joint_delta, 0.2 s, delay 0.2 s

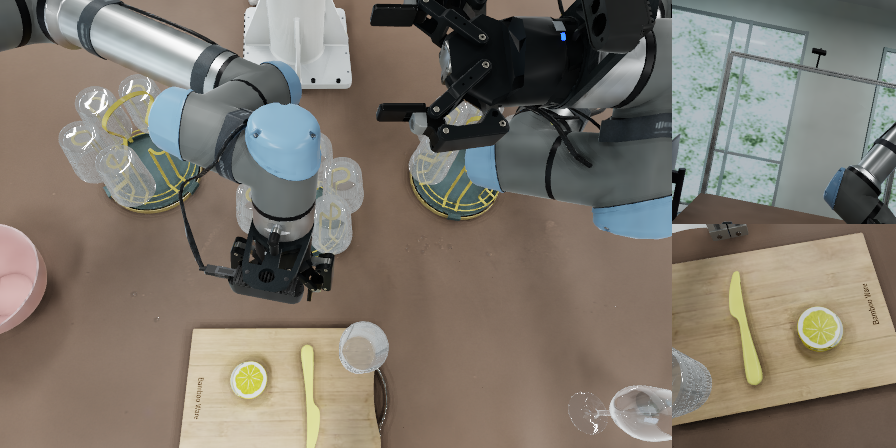R joints 41 -30 68 -86 101 74, 653 -44 156, 26 -6 -96, -24 -97 -1, 83. L joints -59 -143 -68 -214 -126 -61, 565 52 542, -1 -100 0, -98 1 20, 88. Camera 834 -16 815, -40 9 -91, 7 100 7

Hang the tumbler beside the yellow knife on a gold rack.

R475658271591444581500
